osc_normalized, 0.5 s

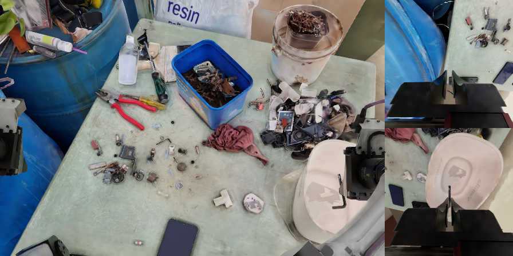R 213 -390 190, 39 9 -92, 10 -99 -5, 5. L 190 327 180, 41 0 -91, 1 -100 0, 13. Camera -25 -88 815, 49 5 -87, 11 -99 0

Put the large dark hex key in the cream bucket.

[-0.017, -0.017, -0.363, 0.012, 0.011, -0.339, 1.00, 0.000, -0.002, 0.000, -0.003, -0.001, -0.001, 0.70]
